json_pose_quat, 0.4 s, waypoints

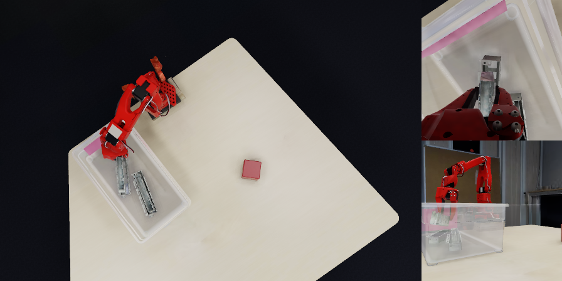R 70 -181 69, 7 -19 -98, 40 90 -14, 19. Camera 378 -87 1436, -15 10 -98, 56 83 0
{"arm": {"position": [0.070, -0.181, 0.069], "rotation": [0.055, 0.202, 0.974, -0.085], "gripper": 0.019}}

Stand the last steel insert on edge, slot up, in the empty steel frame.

{"arm": {"position": [0.069, -0.179, 0.055], "rotation": [0.053, 0.198, 0.975, -0.082], "gripper": 0.003}}
